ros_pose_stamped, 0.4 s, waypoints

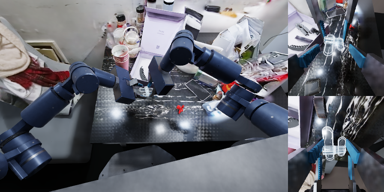R 492 -129 109, -1 33 -94, -100 -4 0, 46. L 490 -88 123, 2 -71 -71, -100 -4 0, 66. Base. Head -12 62. Camera 152 -16 705, 47 -12 -88, -21 -98 2
right_pose: {position: {x: 0.4918, y: -0.1289, z: 0.1092}, orientation: {x: -0.710, y: 0.684, z: 0.123, w: 0.117}}
right_gripper: {position: 0.0464}
left_pose: {position: {x: 0.4901, y: -0.0883, z: 0.1233}, orientation: {x: 0.666, y: -0.641, z: 0.275, w: 0.266}}
left_gripper: {position: 0.0660}
base: {forward: 0.0000, left: 0.0000, turn_left: 0.000}
head: {pan: -0.207, tilt: 1.083}

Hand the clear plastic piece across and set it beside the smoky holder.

right_pose: {position: {x: 0.4918, y: -0.1289, z: 0.1091}, orientation: {x: -0.709, y: 0.684, z: 0.123, w: 0.117}}
right_gripper: {position: 0.0398}
left_pose: {position: {x: 0.4901, y: -0.0908, z: 0.1194}, orientation: {x: 0.666, y: -0.641, z: 0.274, w: 0.266}}
left_gripper: {position: 0.0668}
head: {pan: -0.207, tilt: 1.081}
